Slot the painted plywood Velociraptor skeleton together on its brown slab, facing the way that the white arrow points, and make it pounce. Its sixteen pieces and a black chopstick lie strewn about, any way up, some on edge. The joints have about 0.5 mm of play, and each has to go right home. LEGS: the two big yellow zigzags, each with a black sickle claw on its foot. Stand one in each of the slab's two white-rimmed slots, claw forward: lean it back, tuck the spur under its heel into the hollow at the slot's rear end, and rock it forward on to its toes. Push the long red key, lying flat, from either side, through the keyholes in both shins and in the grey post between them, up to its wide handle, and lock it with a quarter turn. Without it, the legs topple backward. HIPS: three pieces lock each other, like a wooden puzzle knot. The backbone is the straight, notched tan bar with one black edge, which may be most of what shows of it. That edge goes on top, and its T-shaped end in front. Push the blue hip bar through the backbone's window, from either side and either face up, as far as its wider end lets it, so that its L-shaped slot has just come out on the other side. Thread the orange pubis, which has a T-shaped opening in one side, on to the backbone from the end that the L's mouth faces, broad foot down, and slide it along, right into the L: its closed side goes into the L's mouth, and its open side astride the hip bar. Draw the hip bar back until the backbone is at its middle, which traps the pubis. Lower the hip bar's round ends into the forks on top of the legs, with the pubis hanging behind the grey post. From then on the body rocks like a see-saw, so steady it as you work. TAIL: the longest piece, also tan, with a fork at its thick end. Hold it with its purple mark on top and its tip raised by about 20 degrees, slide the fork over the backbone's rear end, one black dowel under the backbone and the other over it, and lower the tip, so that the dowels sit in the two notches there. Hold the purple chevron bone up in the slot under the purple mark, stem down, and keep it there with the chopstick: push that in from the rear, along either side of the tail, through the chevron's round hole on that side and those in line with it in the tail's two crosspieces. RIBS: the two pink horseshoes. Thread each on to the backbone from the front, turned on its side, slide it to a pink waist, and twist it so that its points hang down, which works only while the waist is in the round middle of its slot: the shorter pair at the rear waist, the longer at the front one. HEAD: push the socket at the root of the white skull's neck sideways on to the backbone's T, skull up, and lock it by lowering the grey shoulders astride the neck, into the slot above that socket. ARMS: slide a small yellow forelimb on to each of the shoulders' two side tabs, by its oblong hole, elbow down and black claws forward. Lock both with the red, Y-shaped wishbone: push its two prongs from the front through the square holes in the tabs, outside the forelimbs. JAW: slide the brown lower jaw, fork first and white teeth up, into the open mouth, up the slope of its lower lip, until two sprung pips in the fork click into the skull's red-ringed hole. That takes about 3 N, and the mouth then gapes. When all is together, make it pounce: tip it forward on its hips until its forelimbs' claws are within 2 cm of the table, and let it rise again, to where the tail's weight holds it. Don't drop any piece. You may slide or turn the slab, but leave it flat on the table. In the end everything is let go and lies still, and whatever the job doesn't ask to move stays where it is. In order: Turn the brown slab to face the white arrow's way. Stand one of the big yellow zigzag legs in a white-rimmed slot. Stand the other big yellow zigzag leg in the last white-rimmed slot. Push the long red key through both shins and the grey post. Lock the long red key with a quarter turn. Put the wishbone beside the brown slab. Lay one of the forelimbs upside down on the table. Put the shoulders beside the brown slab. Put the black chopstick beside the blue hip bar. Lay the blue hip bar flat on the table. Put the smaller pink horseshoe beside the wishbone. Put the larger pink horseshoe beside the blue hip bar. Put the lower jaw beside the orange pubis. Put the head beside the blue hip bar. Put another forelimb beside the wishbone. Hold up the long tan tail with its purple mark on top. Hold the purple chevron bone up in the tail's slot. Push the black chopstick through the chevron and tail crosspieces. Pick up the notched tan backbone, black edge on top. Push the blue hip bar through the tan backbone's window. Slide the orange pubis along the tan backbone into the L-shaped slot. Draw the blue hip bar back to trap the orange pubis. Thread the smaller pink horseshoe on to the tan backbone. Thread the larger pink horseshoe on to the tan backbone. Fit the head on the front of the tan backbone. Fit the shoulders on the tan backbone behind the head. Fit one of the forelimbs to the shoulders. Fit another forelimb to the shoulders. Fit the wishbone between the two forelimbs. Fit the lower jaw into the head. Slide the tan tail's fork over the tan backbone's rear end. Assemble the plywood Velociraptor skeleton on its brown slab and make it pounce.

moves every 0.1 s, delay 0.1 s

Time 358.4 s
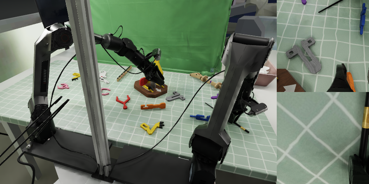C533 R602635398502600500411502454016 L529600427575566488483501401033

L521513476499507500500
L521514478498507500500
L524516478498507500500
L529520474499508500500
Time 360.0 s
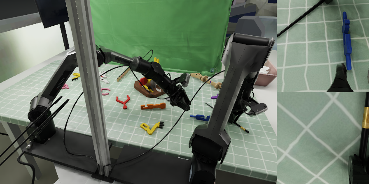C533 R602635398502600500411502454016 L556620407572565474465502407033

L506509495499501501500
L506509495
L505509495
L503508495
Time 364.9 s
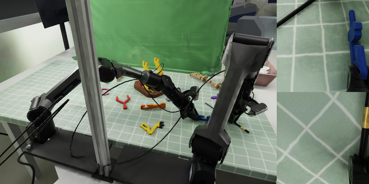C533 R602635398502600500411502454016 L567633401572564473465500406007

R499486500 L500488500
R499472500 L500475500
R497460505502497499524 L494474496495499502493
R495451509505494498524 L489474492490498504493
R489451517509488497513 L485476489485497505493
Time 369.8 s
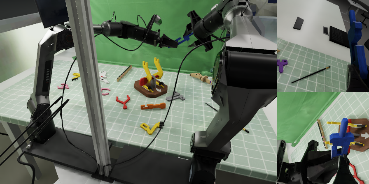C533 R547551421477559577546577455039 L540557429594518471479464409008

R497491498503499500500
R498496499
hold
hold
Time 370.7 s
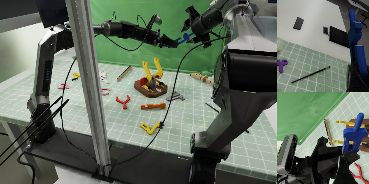C533 R544547422475555580547579461039 L540557429594518471479464409008

R498515516
R499516515
R500516513
R501517511497501500500
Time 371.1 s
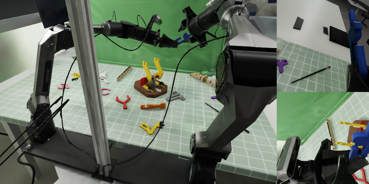C533 R543548426474553581547580462039 L540557429594518471479464409008

R501517509497501500500
R501516509497500500500
R500516510497500500500
R500516510497500500500
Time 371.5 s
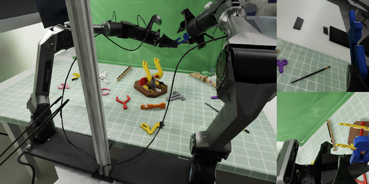C533 R542550428474553581547580462039 L540557429594518471479464409008

R500514507497500500500
R500512505497500500500
R500511504497500500500
R501511503497500500500
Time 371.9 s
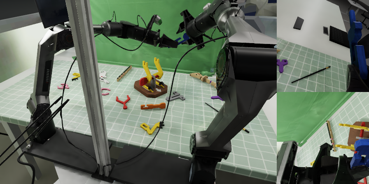C533 R542551429474553581548579462040 L540557429594518471479464409008

R501511503497501500500
R501511503497501500500
R501510503497501500500
R501509502
R501507501 L501498498
R501503500 L501498499
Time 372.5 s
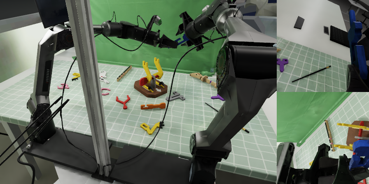C533 R542554430475555579547579460040 L540557429594519471479464409008

R501497499
R500497499 L500499502
R500497499
R500497499
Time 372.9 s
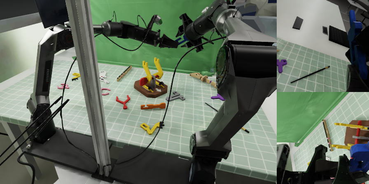C533 R542554430475556579547578459040 L540557428594518470478464409008

R500497499
R500497499
R500497499
R500497499
R500497499
R499498499
R499498499
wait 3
R501500499
R501500498
hold
hold
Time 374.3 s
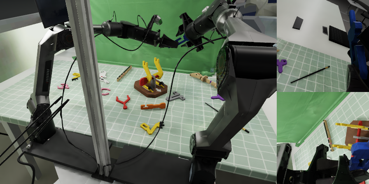C533 R542554430475555579547579460040 L540557428594518470478464409008

R501502500
R501503500
R500503500
R500502500
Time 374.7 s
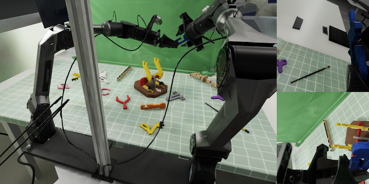C533 R542554430475555579548578460040 L540557428594518470478464409008

R500502500
R500502500
R500502499
R500502500
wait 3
R500501500500500500461
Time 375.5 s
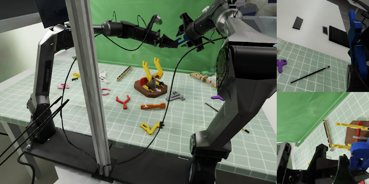C533 R542554430475556579548578460040 L540557428594518470478464409008

R500501500500500500461
R500501500500500500476
R500500500500500500478
R500500500500500500478
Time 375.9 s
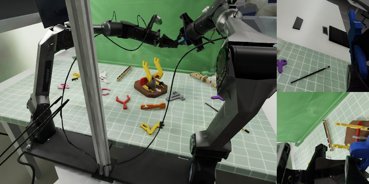C533 R542554430475556579548578460023 L540557429594518471478464409008

R500500500500500500478
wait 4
L500500500500500500514
L500500500500500500513
L500500500500500500510
hold
hold
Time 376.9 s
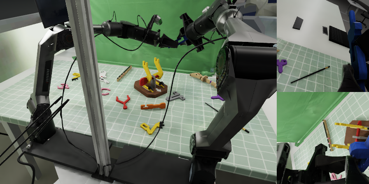C533 R542554430475556579548578460023 L540557429594518471478464409019

hold
L492499502
L486498503
L483497504
L486497501
L488497499
L489498498
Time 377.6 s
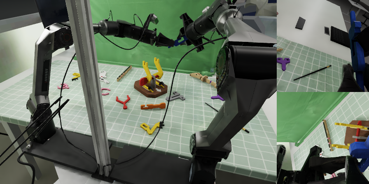C533 R542554430475556579548578460023 L536556431594518472480464409019

L488498498
L488498498
L488498498
L488498498
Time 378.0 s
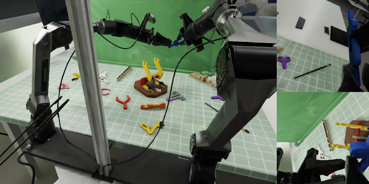C533 R542554430475556579548578460023 L533555432594518472480464409019

L491499498
L494499497
L496499496
L497500496
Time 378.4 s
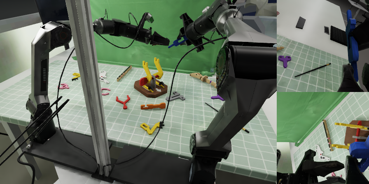C533 R542554430475556579548578460023 L531555432594518472480464409019

L497500496
L497500496
L497499497
L498499498
hold
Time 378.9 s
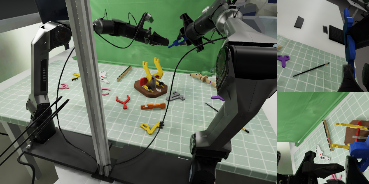C533 R542554430475556579548578460023 L530555431594518471479464409019

hold
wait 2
R507513502496504505490 L488500507500499501500
R514526504491509509490 L475500513500498502500
R513526504492508509490 L478500512500498502500
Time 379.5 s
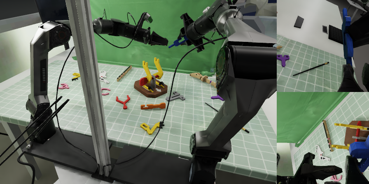C533 R544555430475556579545579458023 L528555432594518471479463409019

R513529504491509509490 L476503516501494505500
R513529503491509509490 L473508520501491508500
R515529503491511510490 L471511523501489509500
R516530503491511510490 L467512528501486510500
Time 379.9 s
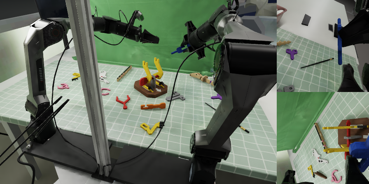C533 R547563430477562575534578447023 L520555437595522477486463408019

R517530502491512511490 L466512528501485510500
R516529502492512510490 L467512527501485509500
R515530500491512511490 L466512526501485509500
R516530500491512511490 L464513526501485509500
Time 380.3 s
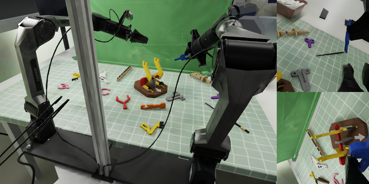C533 R552572430479566572519575436023 L508557445595531490502464407019

R515529499492512510490 L464512525501485509500
R514529498492512510490 L463512523501485509500
R514530497492513511490 L461512522501484509500
R514528497492513510490 L462512521500485509500
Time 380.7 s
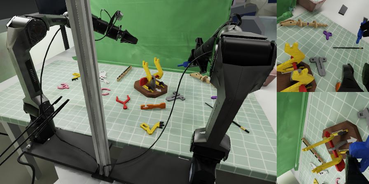C533 R556580429480570568503570429023 L496560451592539504519465408019

R514529495491513511490 L461512520500484509500
R514529494491513511490 L459512519500484509500
R513528494492512510490 L461511517501485508500
R512528493492513510490 L459511516501484508500
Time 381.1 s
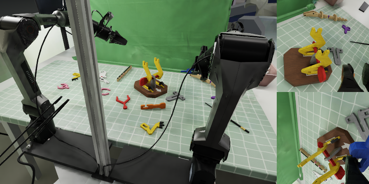C533 R561588427481574564486563424023 L484563456586547518536468412019

R512528492492513510490 L458511515501483508500
R512527492492513510490 L460511514501484508500
R511527491492513510490 L458511513501484508500
R511528490492514511490 L456511512501484508500
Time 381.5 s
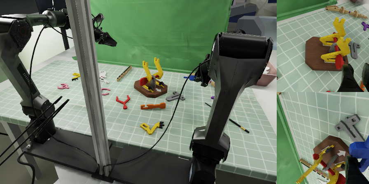C533 R564595424482577561470555422023 L471566460579553531551471419019

R510526490492513510490 L458510511501484507500
R510526489492513510490 L458510509501484507500
R509527488492514511490 L456511507501483507500
R508526489493513510490 L458510506502484507500
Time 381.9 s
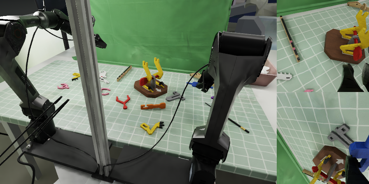C533 R567602421482580557455545423023 L458569461569558543565476428019

R507526488492514510490 L457510505502483507500
R507526487492515510490 L455510504502483508500
R507524487492514510490 L458508503501484507500
R506524486492514511490 L457508501502484507500
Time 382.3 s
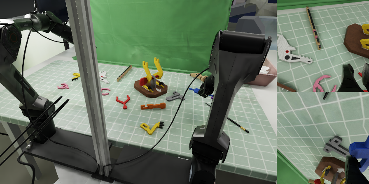C533 R569609417481582553440534427023 L444572461557563554578481440019

R506525485492514511490 L456509499502483507500
R504523485493513510490 L459508499502484507500
R503524484492514510490 L458508498502483507500
R503524483492515511490 L456508496502483507500
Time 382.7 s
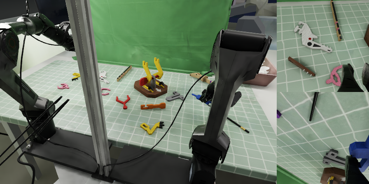C533 R571615413480584550428523434023 L432575459543566562587487453019

R502522485492514510490 L459508496502484507500
R501521485493513509490 L462507495502485507500
R500518486494512508490 L466505495502486506500
R500517487494511508490 L469504495503488506500
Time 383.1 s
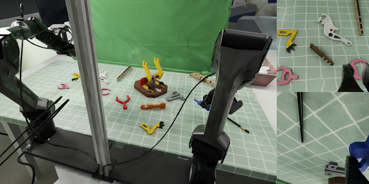C533 R572621409479586547419512443023 L420577456529567568594493467019

R500515489495509507490 L474503496503489505500
R499513491495508506490 L478502498502491504500
R499514493496506505490 L485500501502494503500
R498514494497504504490 L490499503502496502500
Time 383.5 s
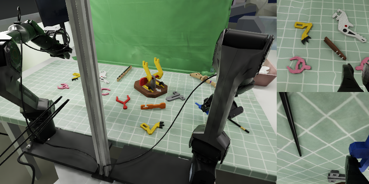C533 R573624407478586546414505450023 L413579454519568571597497477019

R498515495498503503490 L494498504502498502500
R498514496498502502490 L494498504502498502500
R498514496 L494498504502498502500
R498514496 L494498504502498502500
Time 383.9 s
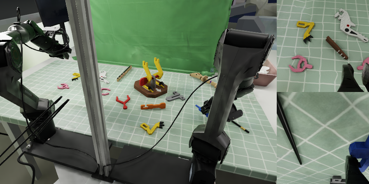C533 R573627406479586546412503452023 L413579454518568571597497478019

R498512496 L496499503
R498509496 L498499502
R497506496
R497505496
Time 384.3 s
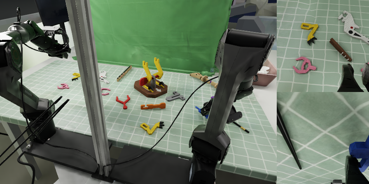C533 R573629406479586546412503453023 L411579455516567573598499480019

R497505496
R498504497
R499503498
hold
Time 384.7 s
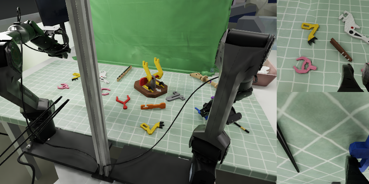C533 R573630406478587545412502453023 L411579455516567573598499480019

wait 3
R500502500
R500505500
R500506500
R500507500
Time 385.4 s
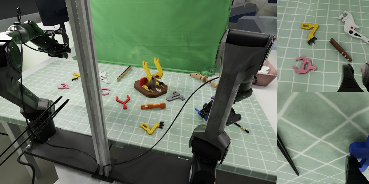C533 R573631405478587544411501454023 L411579455516567573598499480019

R500506500
R500505500
R501504500
R501504500
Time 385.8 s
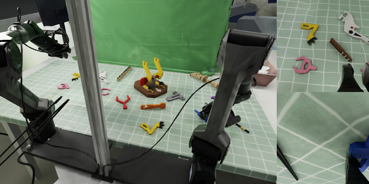C533 R573633405478587544411501454023 L411579455516567573598499480019

R500503499
R500503499
R500500500500500500490
hold
